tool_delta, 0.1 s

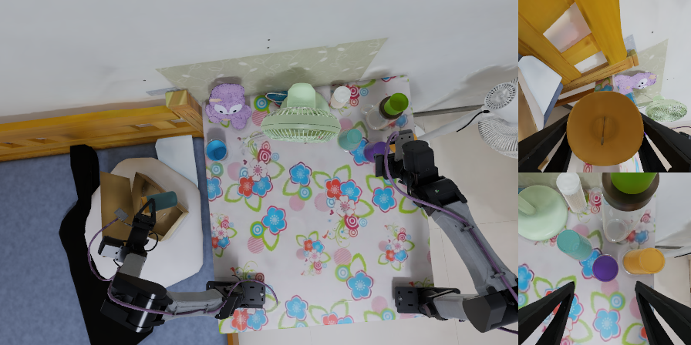R 329 917 121, -9 86 50, 99 1 17, 78. L -444 1003 -28, 25 20 95, 46 -89 6, 68. Camera 1057, -7 99 7, 100 7 0

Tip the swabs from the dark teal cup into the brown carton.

R500500500500500500499 L494476497501502490498
